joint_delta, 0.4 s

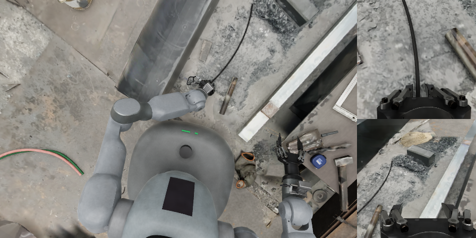R joints -148 40 78 135 63 -12 8, 309 -387 153, 77 7 -64, 8 -100 0, 73. L joints 17 -78 71 -58 -85 19 -27, 457 -42 -222, 38 -22 -90, -51 -86 0, 22. Camera 410 41 1101, -16 4 -99, 25 -96 -8

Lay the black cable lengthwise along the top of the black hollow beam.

R500500500500500500500501 L502502501500502497501489
